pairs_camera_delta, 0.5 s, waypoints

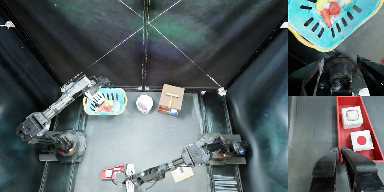R -144 498 1118, -70 31 64, -1 -90 43, 2. L -287 39 1084, -3 45 89, 74 61 -28, 62. Camera 1252, 2 -43 -90

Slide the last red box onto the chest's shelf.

R: position x=+36 y=-61 z=-16 rotation rx=-0.3 ry=+7.7 rz=+15.3 grip=-2 | L: position x=+0 y=+0 z=+0 rotation rx=-0.1 ry=-0.1 rz=-0.1 grip=-1
